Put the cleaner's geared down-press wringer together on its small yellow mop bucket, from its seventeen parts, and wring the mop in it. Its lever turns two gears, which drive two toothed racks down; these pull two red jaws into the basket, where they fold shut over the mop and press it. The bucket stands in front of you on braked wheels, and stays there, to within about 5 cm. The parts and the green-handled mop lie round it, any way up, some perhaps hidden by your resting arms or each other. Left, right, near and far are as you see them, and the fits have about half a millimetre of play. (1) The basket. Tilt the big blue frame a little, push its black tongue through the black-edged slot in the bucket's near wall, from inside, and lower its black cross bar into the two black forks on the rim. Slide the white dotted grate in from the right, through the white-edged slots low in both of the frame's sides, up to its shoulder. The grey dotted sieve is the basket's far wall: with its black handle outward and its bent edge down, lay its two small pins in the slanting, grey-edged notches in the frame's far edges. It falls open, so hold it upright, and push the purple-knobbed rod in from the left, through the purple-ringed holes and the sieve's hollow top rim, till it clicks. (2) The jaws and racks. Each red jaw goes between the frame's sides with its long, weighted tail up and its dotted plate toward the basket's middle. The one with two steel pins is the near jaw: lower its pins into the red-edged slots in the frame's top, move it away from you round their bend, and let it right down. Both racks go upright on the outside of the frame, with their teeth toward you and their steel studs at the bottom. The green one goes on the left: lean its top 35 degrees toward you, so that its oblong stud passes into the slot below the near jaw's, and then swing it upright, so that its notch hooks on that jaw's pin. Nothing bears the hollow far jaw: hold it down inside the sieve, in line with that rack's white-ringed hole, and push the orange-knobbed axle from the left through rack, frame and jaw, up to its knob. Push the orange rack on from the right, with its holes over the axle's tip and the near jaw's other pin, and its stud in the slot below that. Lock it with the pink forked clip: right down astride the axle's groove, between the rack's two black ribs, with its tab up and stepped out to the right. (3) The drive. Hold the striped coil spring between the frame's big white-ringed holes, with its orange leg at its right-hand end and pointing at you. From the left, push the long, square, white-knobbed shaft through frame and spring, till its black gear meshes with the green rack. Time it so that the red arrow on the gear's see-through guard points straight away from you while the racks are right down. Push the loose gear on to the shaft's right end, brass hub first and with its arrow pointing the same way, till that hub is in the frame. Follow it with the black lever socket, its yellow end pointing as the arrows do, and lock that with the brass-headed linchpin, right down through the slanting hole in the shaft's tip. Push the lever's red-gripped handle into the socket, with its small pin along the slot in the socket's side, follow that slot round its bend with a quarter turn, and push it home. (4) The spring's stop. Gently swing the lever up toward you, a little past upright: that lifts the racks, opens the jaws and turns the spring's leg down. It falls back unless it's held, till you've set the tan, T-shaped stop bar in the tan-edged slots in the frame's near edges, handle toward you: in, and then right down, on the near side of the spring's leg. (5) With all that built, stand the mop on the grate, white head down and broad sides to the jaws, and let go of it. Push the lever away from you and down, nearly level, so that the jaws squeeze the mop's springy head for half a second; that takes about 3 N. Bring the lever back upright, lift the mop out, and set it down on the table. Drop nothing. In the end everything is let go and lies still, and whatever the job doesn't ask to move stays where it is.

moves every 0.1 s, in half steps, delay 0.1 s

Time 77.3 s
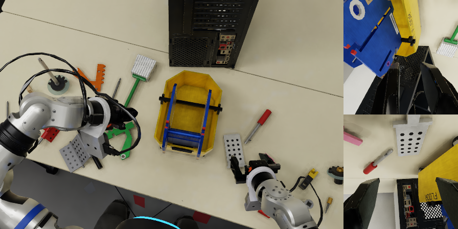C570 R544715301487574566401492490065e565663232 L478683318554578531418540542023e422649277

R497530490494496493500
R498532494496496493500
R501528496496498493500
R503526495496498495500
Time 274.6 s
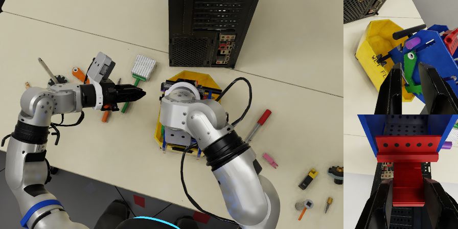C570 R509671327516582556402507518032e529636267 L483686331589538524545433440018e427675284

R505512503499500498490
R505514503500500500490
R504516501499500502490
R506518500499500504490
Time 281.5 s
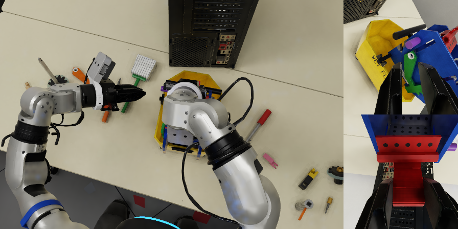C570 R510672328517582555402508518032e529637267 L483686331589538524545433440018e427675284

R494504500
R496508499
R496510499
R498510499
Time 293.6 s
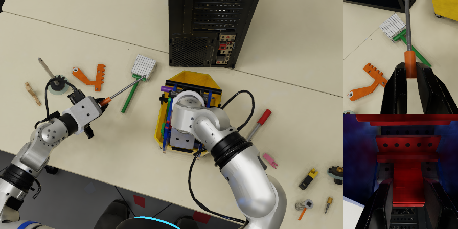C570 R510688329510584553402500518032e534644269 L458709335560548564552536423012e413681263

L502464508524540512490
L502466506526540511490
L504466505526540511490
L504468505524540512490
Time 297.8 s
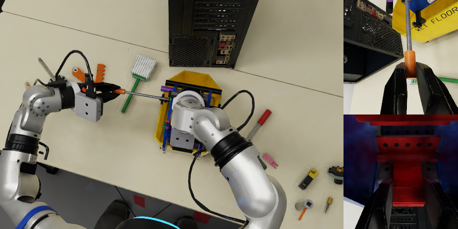C570 R510688329510584553402500518032e534644269 L469694335584544532488572431012e422680277

L507504496
L507504496
L507504496
L507504496
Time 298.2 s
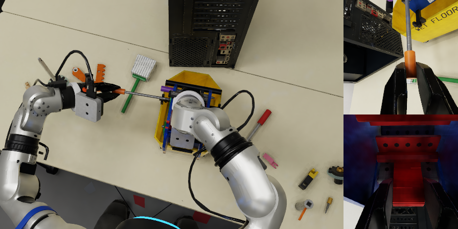C570 R510688329510584553402500518032e534644269 L469694335583545532488572431012e422680277

L507504496
L507504496
L507504496
L507504496
L507502496
L507502496
L507502496
L505502496
L505502496
L505504496
L503504497
L499504498
L500504500
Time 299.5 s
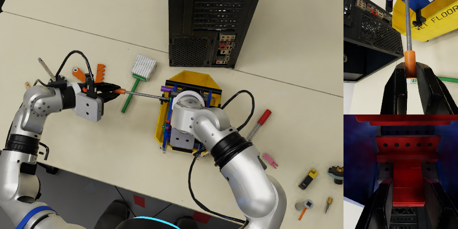C570 R510688329510584553402500518032e534644269 L469694335583544533489572431012e422680277

L500504500
L500504500
L500504500
L500506500
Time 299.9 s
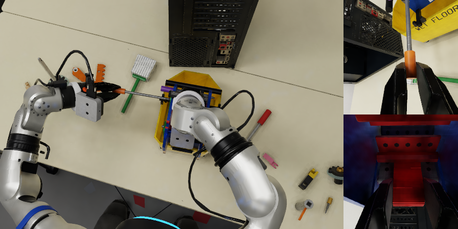C570 R510688329510584553402500518032e534644269 L469695336584544532488572432012e422680278

L502506499
L504504499
L502500499
L502500499
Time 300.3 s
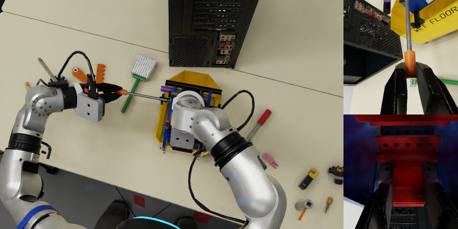C570 R510688329510584553402500518032e534644269 L470695335584544531487572432012e423681278

hold
L496502501
L496502501
L494502502
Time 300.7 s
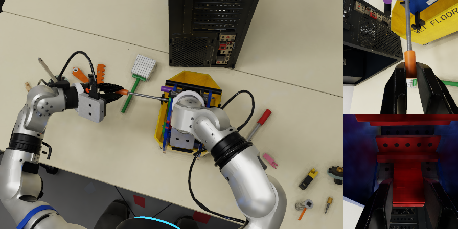C570 R510688329510584553402500518032e534644269 L470695335584544531488572432012e423681278

L496502501
L496502501
L496502501
L496502501
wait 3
L498500501502498501490
L501500502504500501490
hold
hold
L506500498
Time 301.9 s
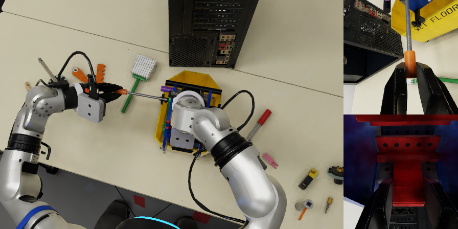C570 R510688329510584553402500518032e534644269 L470695336583545532487573433012e422680278

L510500497
L512498497
L512500497
L510500497
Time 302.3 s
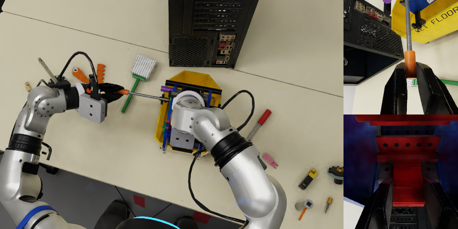C570 R510688329510584553402500518032e534644269 L471695335584544532487573433012e422681278

L510502497
L512502497
L512500497
L512500499
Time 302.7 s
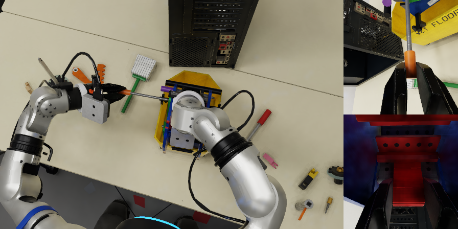C570 R510688329510584553402500518032e534644269 L472695335584544532487573433012e422681277

L512502497
L508502498
L506500498
hold
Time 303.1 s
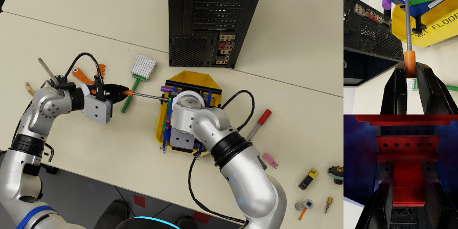C570 R510688329510584553402500518032e534644269 L474695335584544532487573433012e422681277

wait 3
L508500498
L514500498
L510500497
L512502497
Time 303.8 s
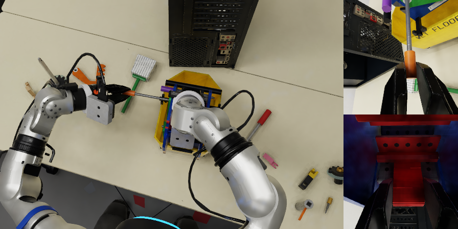C570 R510688329510584553402500518032e534644269 L475695335584544532487573433012e422681277

L514500498
L512500497
L512502497
L513500496
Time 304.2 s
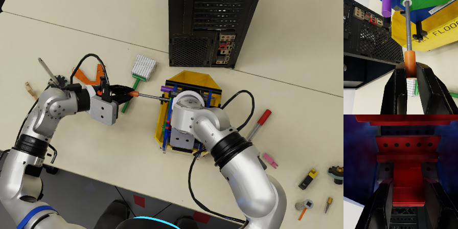C570 R510688329510584553402500518032e534644269 L477695334584544532487573433012e422681278

L510502497
L506502498
hold
hold
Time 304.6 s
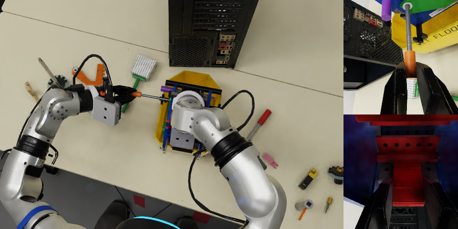C570 R510688329510584553402500518032e534644269 L478695334584544533487573433012e423681278

hold
L506500498
L510500497
L512500499
L514500498
L514500498
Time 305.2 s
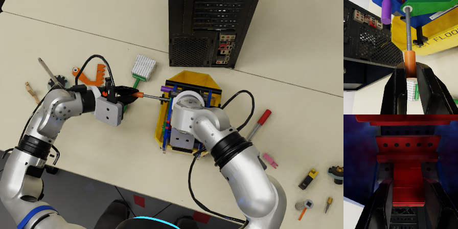C570 R510688329510584553402500518032e534644269 L480695334584544532488573433012e423681278

L513500496
L510498497
L506498498
hold
